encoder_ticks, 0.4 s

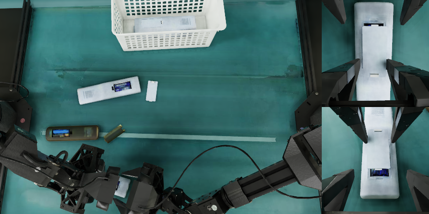R joints 29 39 2 88 -38 -61, -168 107 39, 24 83 -51, 96 -28 -1, 56. L joints -29 0 43 11 29 -23, -153 162 44, -8 -31 -95, -97 26 -1, 27. Camera -164 3 809, 26 0 -96, 1 -100 0
2377,2488,2072,3054,1621,1353,56,1715,2049,2539,2169,2380,1785,27

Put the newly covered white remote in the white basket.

2378,2518,2065,3035,1619,1375,56,1718,2058,2540,2173,2369,1780,21
